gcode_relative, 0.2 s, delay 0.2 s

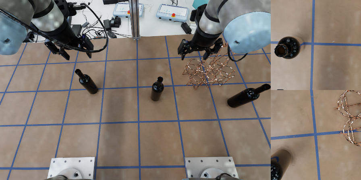R 524 -250 337, 5 -5 -100, -6 -100 4, 88. L 509 224 392, 7 -1 -100, 3 -100 1, 88. Camera 176 -16 792, 41 4 -91, -1 -100 -5

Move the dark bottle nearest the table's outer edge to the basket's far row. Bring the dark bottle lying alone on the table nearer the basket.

T1 G91 G1 X-10.5 Y-35.2 Z-3.3 A0.3 B0.4 C1.1 S63.9
T2 G91 G1 X5.9 Y15.5 Z-14.8 A0.0 B1.0 C-0.4 S63.2
